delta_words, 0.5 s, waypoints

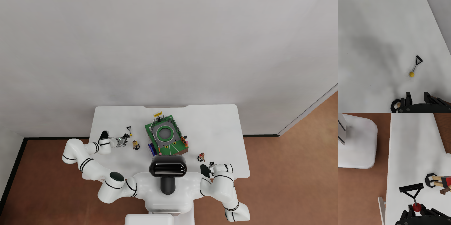R 256 1363 302, -2 97 23, -12 -23 96, 17. L -336 1331 509, 15 88 44, 47 -46 76, 33. Camera 1441, -2 88 48, 100 2 0

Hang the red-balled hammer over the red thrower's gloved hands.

R left 8 up 7 near 2 tipnear 6 cw 20 tipleft 2 close 14 L right 2 down 27 away 35 tipnear 2 cw 15 tipleft 15 close 1
